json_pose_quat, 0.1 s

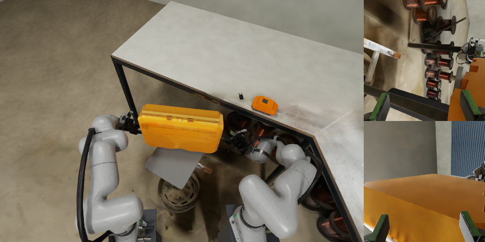R 540 -291 861, 34 76 56, 24 51 -83, 90. L 658 262 772, 0 -88 -47, 0 -47 88, 91. Camera -178 22 2120, 55 -2 -83, -5 -100 -2
{"right": {"position": [0.540, -0.291, 0.861], "rotation": [0.864, -0.458, 0.095, -0.187], "gripper": 0.090}, "left": {"position": [0.658, 0.262, 0.772], "rotation": [0.512, 0.859, -0.002, 0.001], "gripper": 0.091}}

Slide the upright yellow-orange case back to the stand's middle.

{"right": {"position": [0.558, -0.263, 0.847], "rotation": [0.868, -0.454, 0.096, -0.178], "gripper": 0.091}, "left": {"position": [0.653, 0.226, 0.760], "rotation": [0.513, 0.858, 0.007, 0.006]}}
